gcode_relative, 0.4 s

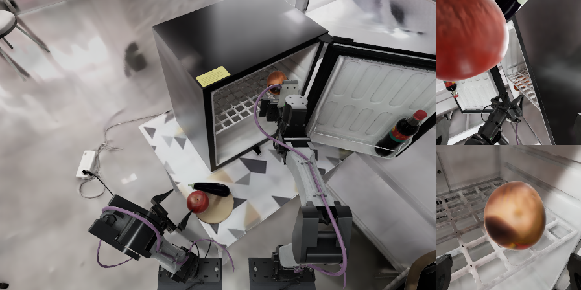R 488 -148 321, 97 1 -26, 1 -100 -1, 88. L 197 184 129, 77 -63 -15, 64 70 32, 89. Camera -94 37 962, 53 2 -85, 0 -100 -2

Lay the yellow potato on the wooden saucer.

T1 G91 G1 X0.1 Y-0.1 Z-0.3 A0.1 B-0.2 C-0.1 S89.6
T2 G91 G1 X0.0 Y0.0 Z0.0 A0.0 B0.0 C0.0 S89.6
